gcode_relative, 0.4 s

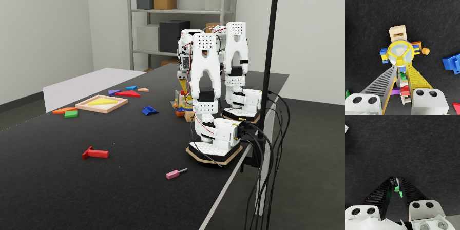R 121 -312 75, 2 0 -100, -15 -99 0, 0. L 147 -84 89, 6 -7 -100, 90 44 2, 8. Camera -224 738 340, 42 -84 -35, -89 -45 0

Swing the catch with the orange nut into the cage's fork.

T2 G91 G1 X23.0 Y1.1 Z-3.4 A3.5 B-0.4 C-35.6 S0.0
